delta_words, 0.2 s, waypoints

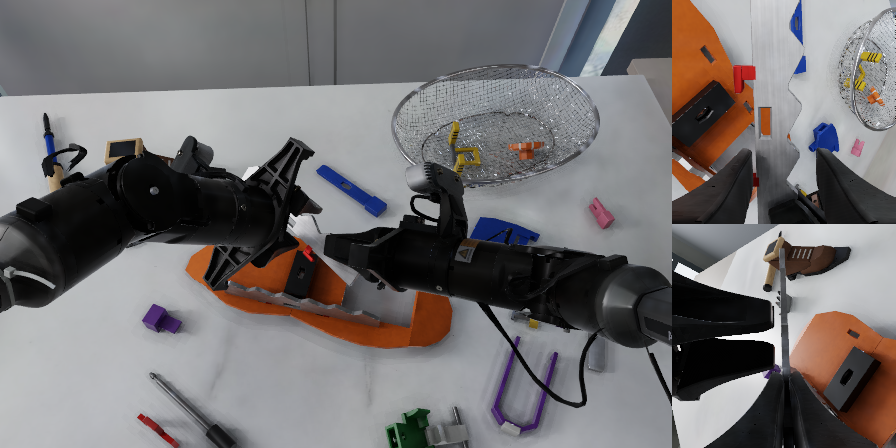R 3 497 306, -84 36 40, 52 75 42, 5. L -41 485 329, 49 76 43, 55 -65 52, 39. Camera 643, 0 83 56, 100 0 0

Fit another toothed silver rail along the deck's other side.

R left 2 up 5 away 1 tipaway 2 ccw 2 close 5 L left 7 up 6 near 4 tipleft 1 close 1
